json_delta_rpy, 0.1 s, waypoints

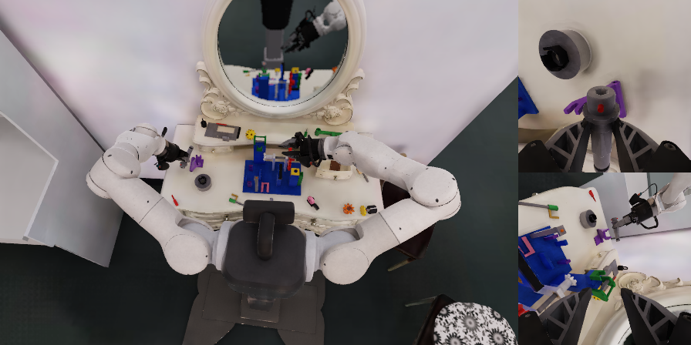R 425 -57 265, 24 82 -52, 29 45 84, 35. L 449 360 102, 20 -36 -91, 24 92 -31, 20. Camera -199 12 1242, 47 2 -88, 6 -100 1

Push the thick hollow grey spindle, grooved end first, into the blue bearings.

{"right": {"position": {"x": -4.9, "y": 16.4, "z": 15.0}, "rotation": {"roll": -1.4, "pitch": -0.8, "yaw": 0.6}}, "left": {"position": {"x": -8.9, "y": -18.3, "z": 6.8}, "rotation": {"roll": -3.6, "pitch": -0.5, "yaw": 0.0}, "grip": 0.00}}
